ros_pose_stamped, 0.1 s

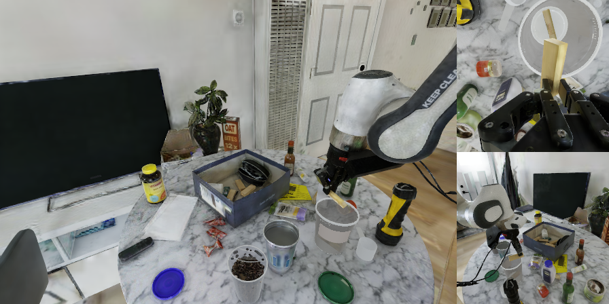R 439 -45 179, 15 -9 -98, 45 89 -2, 19. Camera 229 528 591, 68 -58 -45, -66 -75 -5
pose: {position: {x: 0.4390, y: -0.0449, z: 0.1790}, orientation: {x: 0.228, y: 0.970, z: -0.028, w: 0.082}}
gripper: {position: 0.0188}

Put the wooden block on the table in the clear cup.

pose: {position: {x: 0.4197, y: -0.0325, z: 0.1839}, orientation: {x: 0.250, y: 0.964, z: -0.022, w: 0.086}}
gripper: {position: 0.0002}
